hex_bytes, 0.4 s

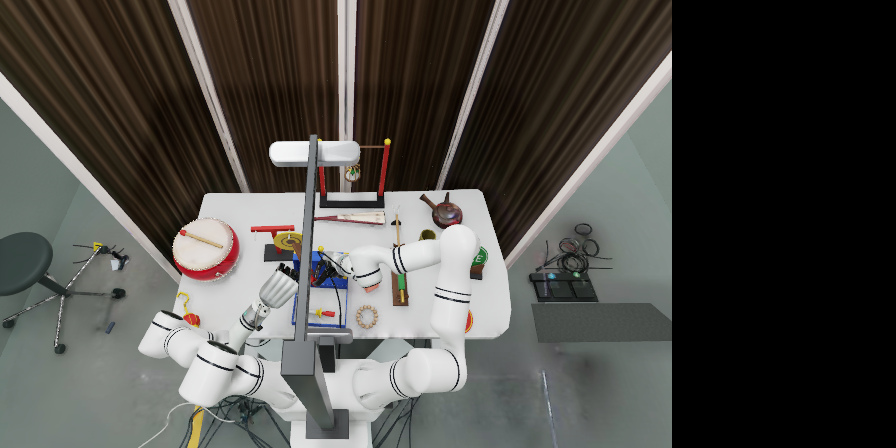R -80 1040 450, -78 52 -35, -2 54 84, 21, tips -9 96 114, -26 115 144, -23 74 84, -38 78 71, -54 82 61. L -122 1023 476, 50 42 76, 60 -80 5, 38, tips -5 91 121, 11 122 149, 15 79 82, 32 81 74, 49 84 68. Camera 1309, -2 85 53, 100 2 0

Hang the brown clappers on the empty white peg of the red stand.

800800800800800800FFF8008008008008008008008008008008008008008008008187FC8D87E380B7FAA79800800800800800800800800800800800800800800800
